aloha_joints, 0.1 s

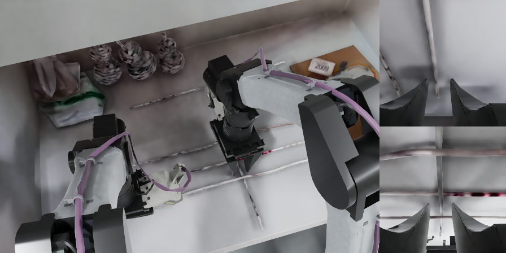R joints 6 115 76 -54 -1 9, 309 -140 13, -6 1 -100, -6 -100 -1, 28. L joints -11 105 63 -49 1 87, 308 144 13, -1 -2 -100, -99 14 1, 29. Camera 39 80 750, 47 -18 -86, -36 -93 0
[-0.200, 1.841, 1.108, -0.849, 0.023, 1.511, 0.33, 0.097, 2.004, 1.325, -0.946, -0.013, 0.149, 0.33]

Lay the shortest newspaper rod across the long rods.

[-0.196, 1.832, 1.118, -0.864, 0.031, 1.515, 0.33, 0.096, 1.993, 1.336, -0.960, -0.005, 0.149, 0.34]
